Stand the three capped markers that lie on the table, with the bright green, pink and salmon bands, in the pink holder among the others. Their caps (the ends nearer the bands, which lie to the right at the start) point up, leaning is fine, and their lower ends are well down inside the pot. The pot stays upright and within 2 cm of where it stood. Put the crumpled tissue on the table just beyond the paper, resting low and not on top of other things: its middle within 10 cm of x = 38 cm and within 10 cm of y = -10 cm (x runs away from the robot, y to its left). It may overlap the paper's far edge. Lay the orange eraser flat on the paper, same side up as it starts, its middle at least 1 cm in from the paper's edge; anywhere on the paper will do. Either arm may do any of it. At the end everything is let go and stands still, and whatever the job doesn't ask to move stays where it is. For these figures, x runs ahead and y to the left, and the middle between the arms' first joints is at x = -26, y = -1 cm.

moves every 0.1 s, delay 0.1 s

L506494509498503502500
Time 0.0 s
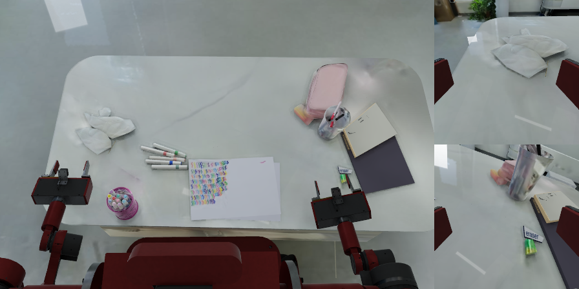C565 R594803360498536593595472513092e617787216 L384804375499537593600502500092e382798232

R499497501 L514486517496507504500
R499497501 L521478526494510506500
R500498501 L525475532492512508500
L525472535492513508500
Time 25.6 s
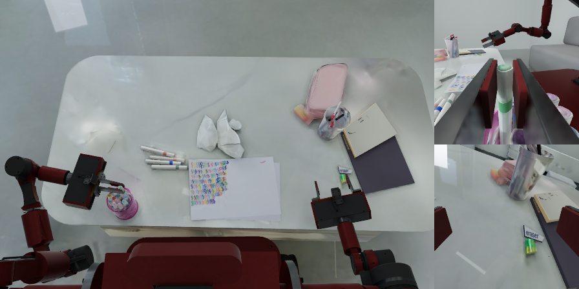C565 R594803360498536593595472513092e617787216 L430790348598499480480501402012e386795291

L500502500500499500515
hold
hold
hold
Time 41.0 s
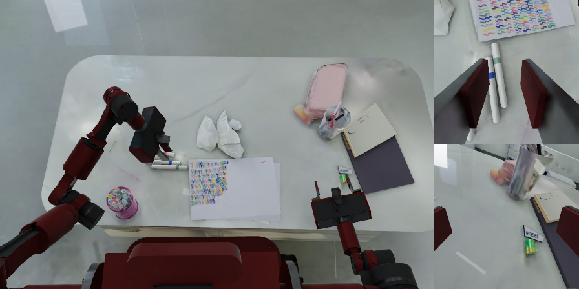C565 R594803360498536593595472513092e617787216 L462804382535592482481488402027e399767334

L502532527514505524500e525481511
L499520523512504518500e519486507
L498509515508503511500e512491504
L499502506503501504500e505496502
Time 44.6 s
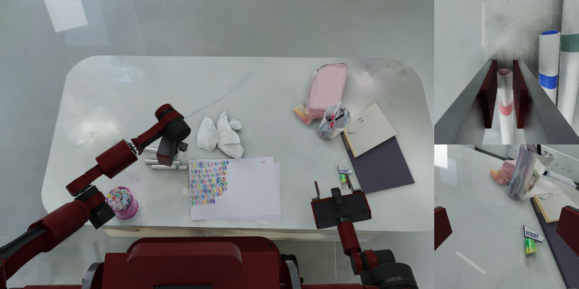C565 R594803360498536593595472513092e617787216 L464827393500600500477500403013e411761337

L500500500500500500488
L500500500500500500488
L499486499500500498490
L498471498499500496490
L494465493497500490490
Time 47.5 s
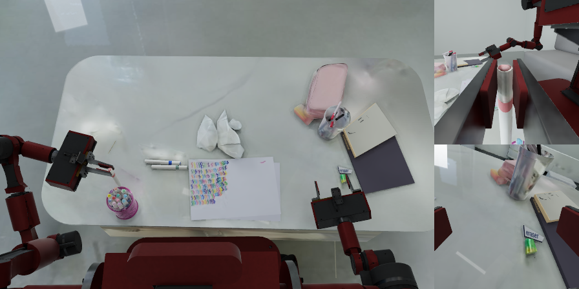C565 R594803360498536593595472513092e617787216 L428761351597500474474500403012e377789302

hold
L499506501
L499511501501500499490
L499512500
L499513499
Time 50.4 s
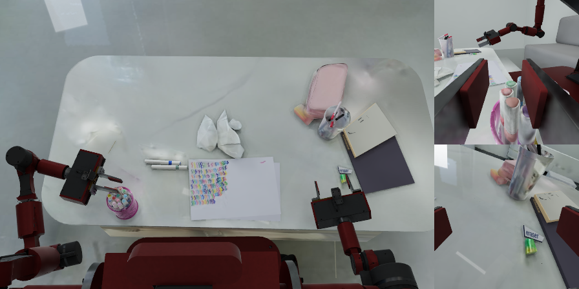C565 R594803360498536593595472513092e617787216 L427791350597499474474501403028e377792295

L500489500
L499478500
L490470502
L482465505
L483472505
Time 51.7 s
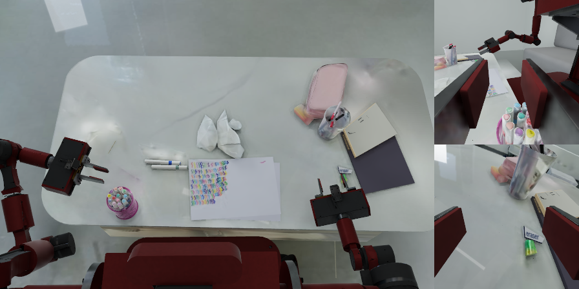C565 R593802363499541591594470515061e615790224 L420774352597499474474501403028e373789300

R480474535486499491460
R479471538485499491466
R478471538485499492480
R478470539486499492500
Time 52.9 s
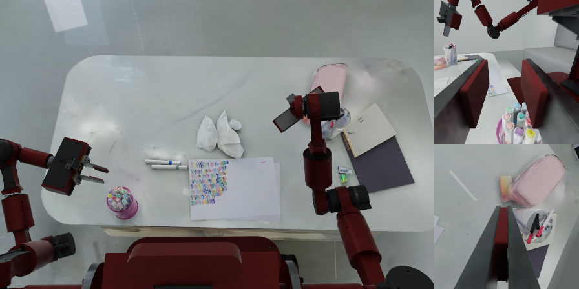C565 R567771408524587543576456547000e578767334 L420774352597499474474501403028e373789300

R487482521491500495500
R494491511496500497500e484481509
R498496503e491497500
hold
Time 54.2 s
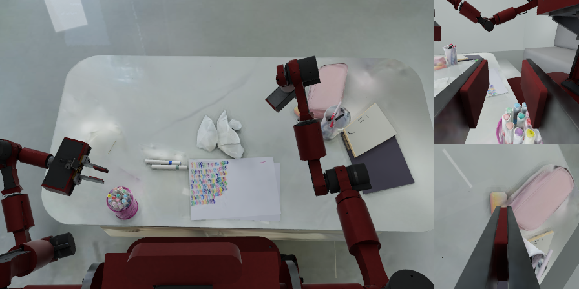C565 R569791432530589534570455555000e577757342 L420774352597499474474501403028e373789300

R528567516500502502500e518510495
R525553509500502501500e514507496
R516532504e509504498
R506512501e503501500
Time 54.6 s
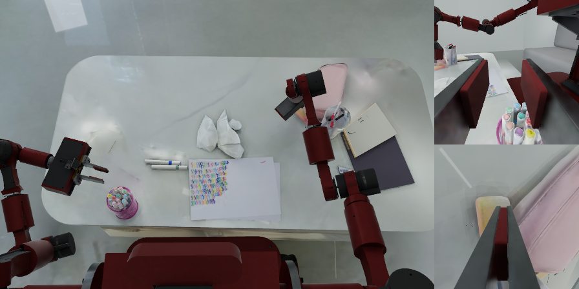C565 R580817438530589533572456553000e584761340 L420774352597499474474501403028e373789300

R502501500
hold
hold
hold
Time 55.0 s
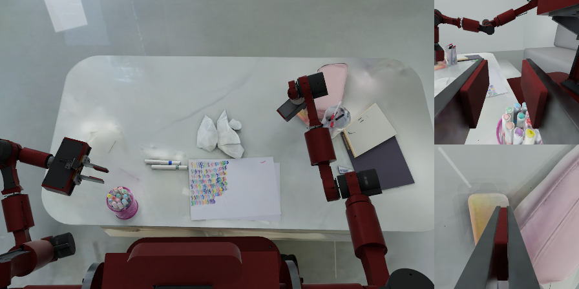C565 R581818438530589533573456553000e585761340 L420774352597499474474501403028e373789300

hold
R499501501
R499502501
R498502501
R498502501500500501500
R498502501
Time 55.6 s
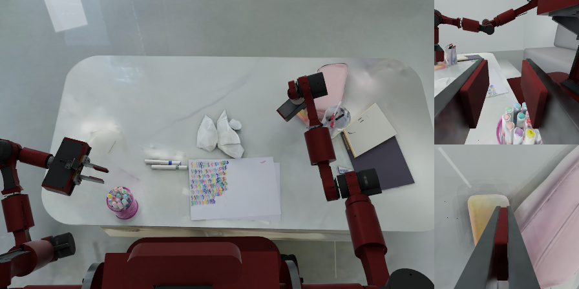C565 R581819438530589533573456553000e585761340 L420774352597499474474501403028e373789300

hold
R499501501
R499502501e492501498
R499503501500499500500e491501498
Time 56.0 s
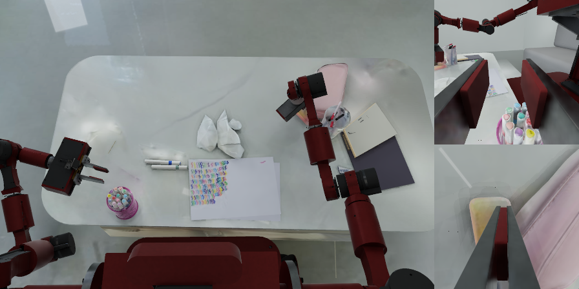C565 R581819439530589534573456553000e584761340 L420774352597499474474501403028e373789300

R497503501
R498502500
R499501500
R499501501
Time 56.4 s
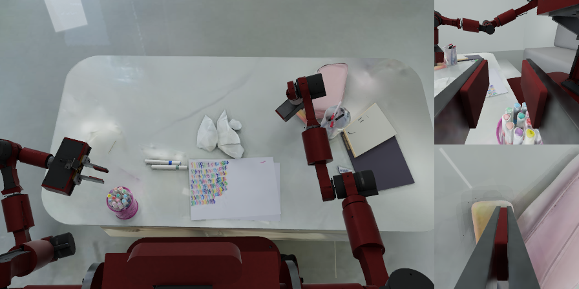C565 R580820439529589534572456553000e582761340 L420774352597499474474501403028e373789300

R498502501
R498502501
R498502501500499501500
R499502501
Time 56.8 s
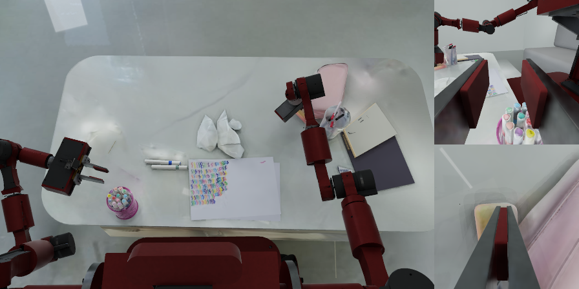C565 R579821439529590534572456554000e582761340 L420774352597499474474501403028e373789300

Re493499499
R499502500e492499499
R499503500
R500503500
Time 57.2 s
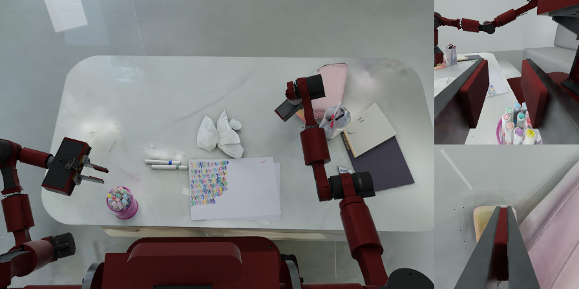C565 R579822440529589534572456554000e580761339 L420774352597499474474501403028e373789300

R500500500
R500500500
hold
R500500499
R500499499
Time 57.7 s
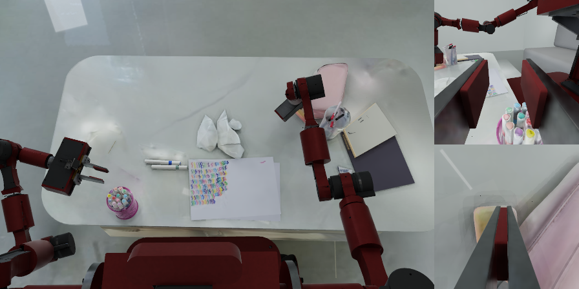C565 R579822440528589535572456554000e580761339 L420774352597499474474501403028e373789300

hold
R494500497
R488501495
R491501496
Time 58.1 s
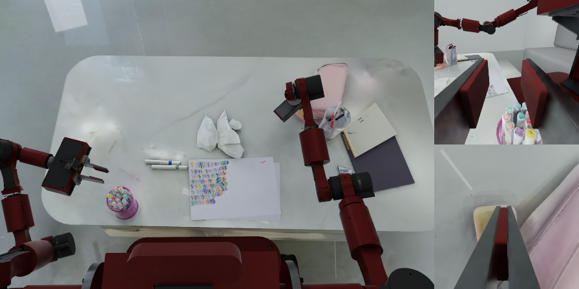C565 R578821440528589535572456554000e580761339 L420774352597499474474501403028e373789300

R491500496
R488501494
R487501494
R491500496
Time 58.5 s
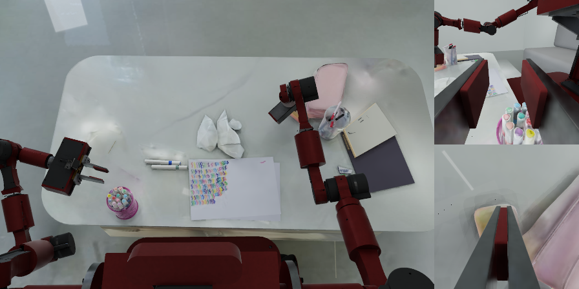C565 R573821438528589535572456554000e577762338 L420774352597499474474501403028e373789300

R491500495
R488500494e488504495
R488500494e487503495
R490501495
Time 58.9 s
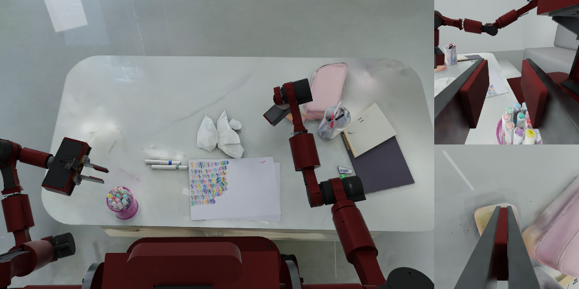C565 R569821435529589535572456554000e574764336 L420774352597499474474501403028e373789300

R491501496
R491500496
R491501496
R494501497
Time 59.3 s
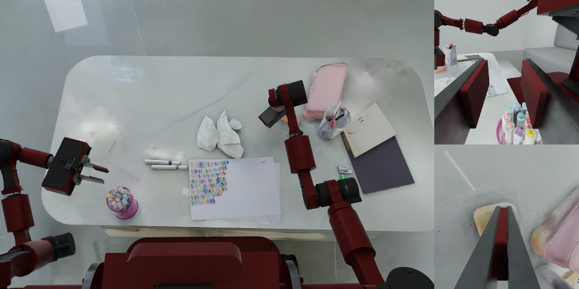C565 R565821434528589535572456554000e572764335 L420774352597499474474501403028e373789300

R499495497498500505500
R503490496496500510500
R504491496494499513540
R505494496494499514540
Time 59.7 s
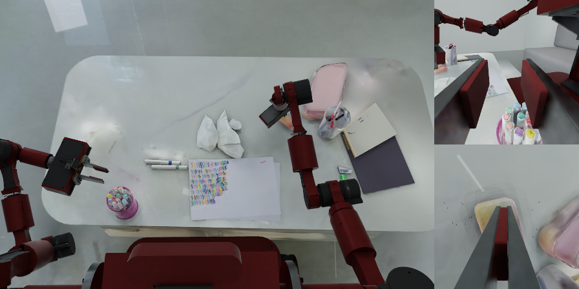C565 R563820431518594530575467557011e573764335 L420774352597499474474501403028e373789300

R504496497496500511538e506496503
R503499498497500507520
R503500498497500506500
R502499499497500506500
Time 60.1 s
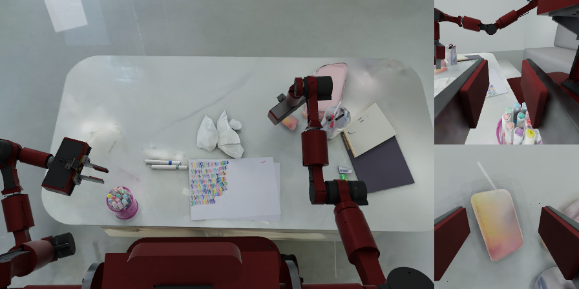C565 R565818430504597524579482559060e577763337 L420774352597499474474501403028e373789300

R502499499498500506500
R502499499499500503500
R502500499498500503500
R501500498497500506500
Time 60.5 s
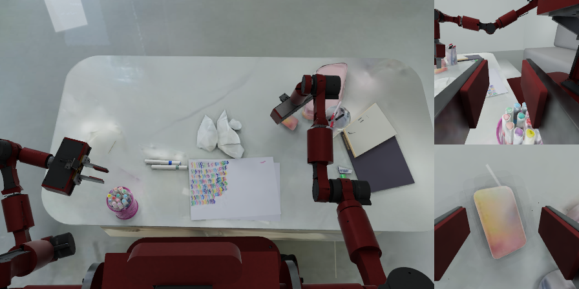C565 R566818430497598521580489559060e579761338 L420774352597499474474501403028e373789300

R502499498498500506500
R503500498498500506500
R502500499497499506500
R501500499499500503500
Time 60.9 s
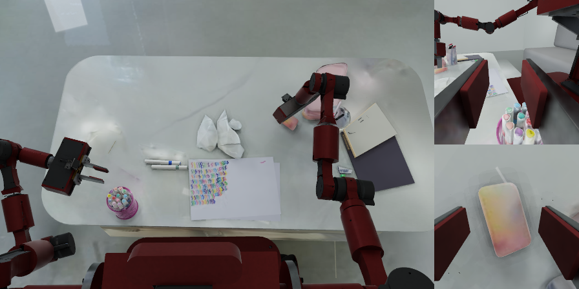C565 R566818429488598517580499560060e581760339 L420774352597499474474501403028e373789300

hold
hold
hold
hold
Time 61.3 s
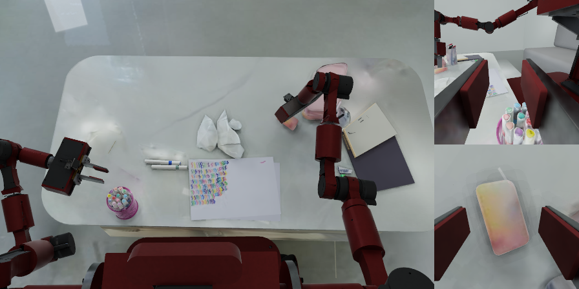C565 R567818429487598517580500560060e582760339 L420774352597499474474501403028e373789300

R499502501501495500500
R498504501501491501500
R498506500502489502500
R498507500503486502500
R499509500502491502500
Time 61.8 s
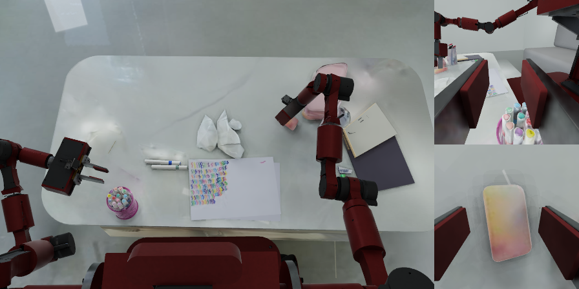C565 R565820429482597517570500571060e583760339 L420774352597499474474501403028e373789300

R500510500501496501500
R499511499
R499511500
R500507500500500500468
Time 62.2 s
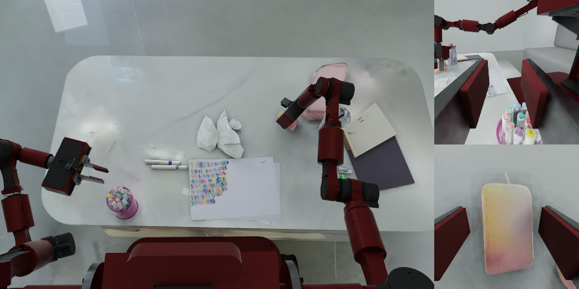C565 R565824429480596517565500576060e584761338 L420774352597499474474501403028e373789300

R501502500500500500468
R500500500500500500488
R500500500500500500490
R500500500500500500491
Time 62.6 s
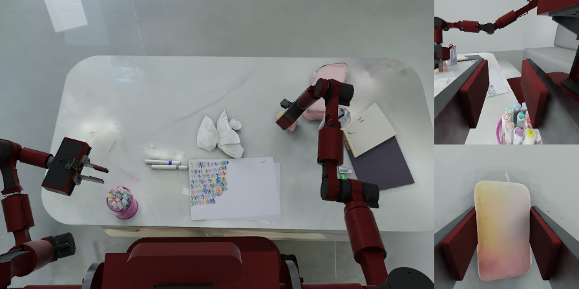C565 R565825429480596517565500576038e584762338 L420774352597499474474501403028e373789300

R500500500500500500491
R499490499
R499480498
R490476488
R481475478
R478477474
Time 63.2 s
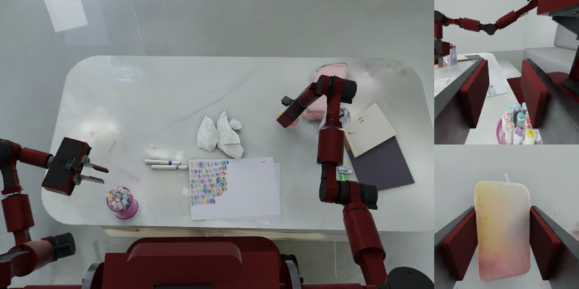C565 R563817426480596517566500575038e583763337 L420774352597499474474501403028e373789300

R479478473
R484482480
R488487486
R494494493
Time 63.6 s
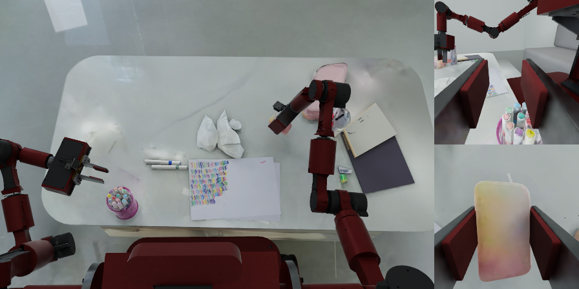C565 R555808416480596517565500576038e578768332 L420774352597499474474501403028e373789300

hold
hold
hold
R496503492500496500490e501506495
R485511471501486500490e502519483
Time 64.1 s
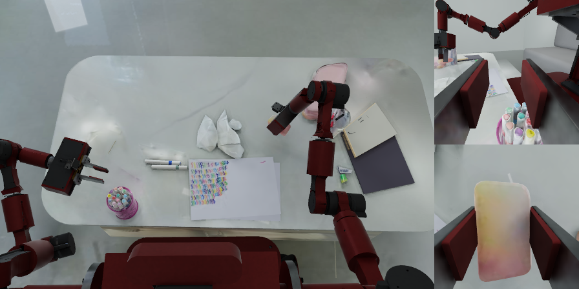C565 R554807414479596517564500576038e577770330 L420774352597499474474501403028e373789300

R472519445501474499490e503532468
R462525423500466499490e504537459
R460524413499464500490e504536455
R466519418498467501490e503529459
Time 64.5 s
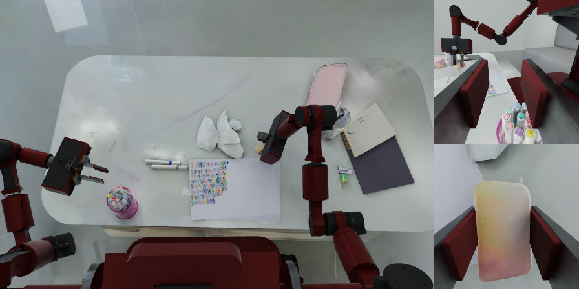C565 R540815388475596508527499596038e578782317 L420774352597499474474501403028e373789300

R479511445499479501490e503517473
R492504478500493501490e502507489
R499501496
hold
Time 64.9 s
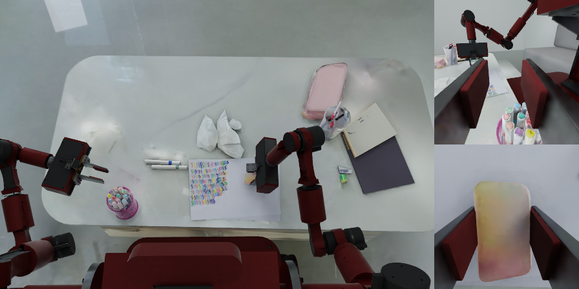C565 R533819368473596500502501600038e579789307 L420774352597499474474501403028e373789300

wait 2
R500506500
R500512500
R500513500499500499490
R501512500
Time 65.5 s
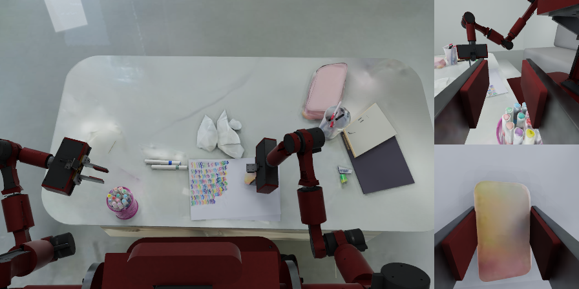C565 R533822369472596500502500600038e580790306 L420774352597499474474501403028e373789300

R500507500500499500521
R500502500500500500521
R500500500500500500505
hold
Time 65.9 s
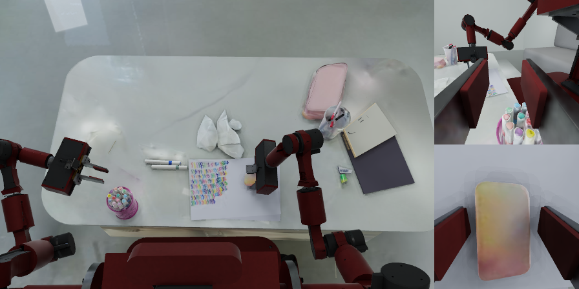C565 R533824369473596500501501600059e580790305 L420774352597499474474501403028e373789300

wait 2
R500490500
R500479500
R505469500
R511462498
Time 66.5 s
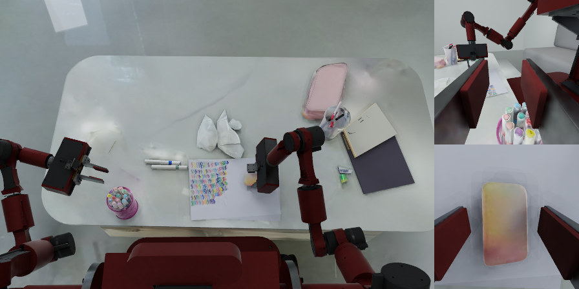C565 R534819368473596499501501600059e580789308 L420774352597499474474501403028e373789300

R517462496
R520465495
R517474497
R513481498
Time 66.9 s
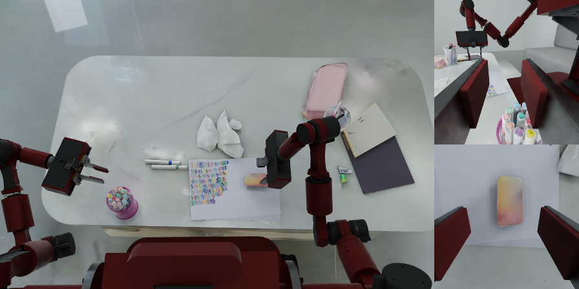C565 R540804367473596499501501600059e582785314 L420774352597499474474501403028e373789300

R507491499
R501498500
hold
hold
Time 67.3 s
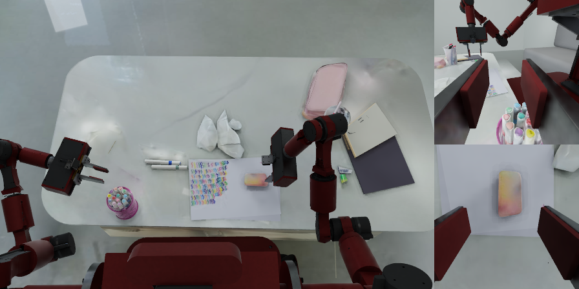C565 R543800367473596499501501600059e583784316 L420774352597499474474501403028e373789300

hold
hold
hold
hold
